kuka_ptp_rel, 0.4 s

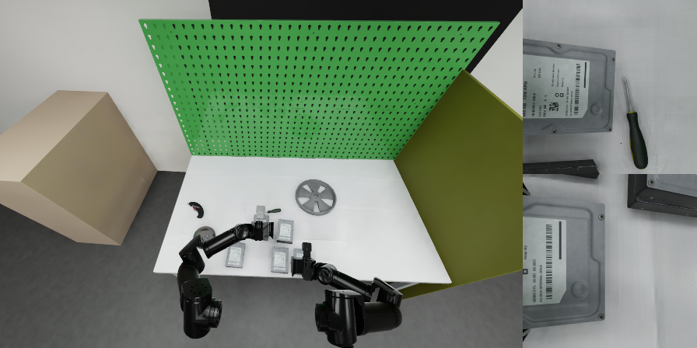R joints -15 -59 65 -122 -94 16 -62, 307 -208 8, 42 -2 -91, -4 -100 1, 99. L joints -42 31 -64 -99 112 28 79, 468 47 106, 43 -1 -91, -1 -100 0, 107. Camera -51 15 1299, 62 3 -79, 4 -100 0

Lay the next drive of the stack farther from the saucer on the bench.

R: PTP_REL {A1 0.04, A2 0.03, A3 0.02, A4 -0.03, A5 0.06, A6 -0.06, A7 -0.02}
R: GRIP(69.7)
L: PTP_REL {A1 -0.04, A2 0.00, A3 -0.01, A4 0.00, A5 -0.01, A6 0.00, A7 0.05}
L: GRIP(108.0)
